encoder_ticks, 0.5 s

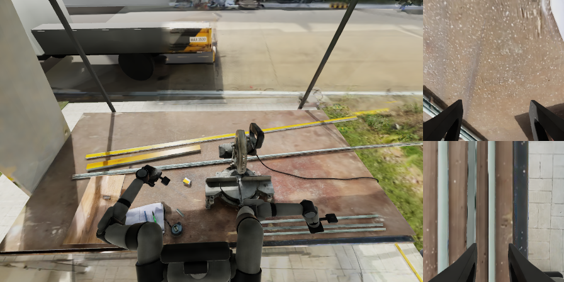R joints -35 -6 97 -96 -45 68 -10, 194 -619 111, -1 -48 -88, -100 2 0, 26. L joints -31 51 -27 -97 -44 -4 -87, 517 309 137, 7 18 -98, -91 41 1, 57. Camera -119 -39 1187, 68 -3 -73, -6 -100 -1
1647,1977,3153,953,1541,2823,1931,26,1700,2628,1740,941,1548,2007,1053,57

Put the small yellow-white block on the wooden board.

1647,1977,3153,953,1541,2823,1931,26,1661,2538,1699,980,1522,2025,1040,58
